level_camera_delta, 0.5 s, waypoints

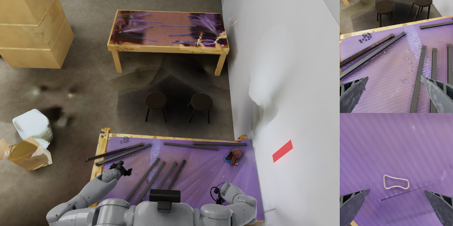R 411 1602 293, 0 100 1, 56 -1 83, 82. L -272 1402 460, 18 80 57, 96 -1 -30, 83. Camera 1643, 2 84 55, 100 -3 0

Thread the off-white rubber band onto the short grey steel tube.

R500500500500500500500 L574646455472510508500
